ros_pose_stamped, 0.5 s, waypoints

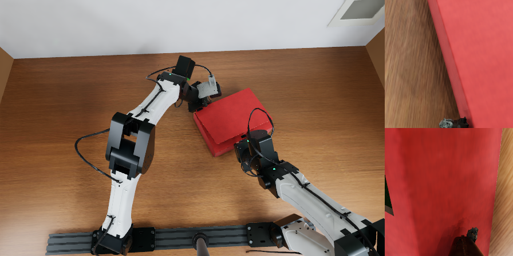R 285 -147 50, 57 22 -80, -74 -29 -60, 0. L 463 -54 53, 5 -65 -75, -99 -10 2, 0. Camera 68 20 797, 37 -1 -93, -4 -100 -1
right_pose: {position: {x: 0.2848, y: -0.1469, z: 0.0503}, orientation: {x: -0.782, y: 0.535, z: -0.182, w: 0.262}}
right_gripper: {position: 0.0000}
left_pose: {position: {x: 0.4633, y: -0.0540, z: 0.0529}, orientation: {x: 0.697, y: -0.625, z: 0.253, w: 0.242}}
left_gripper: {position: 0.0000}

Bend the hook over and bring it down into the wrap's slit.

right_pose: {position: {x: 0.2887, y: -0.1456, z: 0.0547}, orientation: {x: -0.778, y: 0.537, z: -0.185, w: 0.267}}
left_pose: {position: {x: 0.4710, y: -0.0519, z: 0.0974}, orientation: {x: 0.708, y: -0.634, z: 0.231, w: 0.207}}
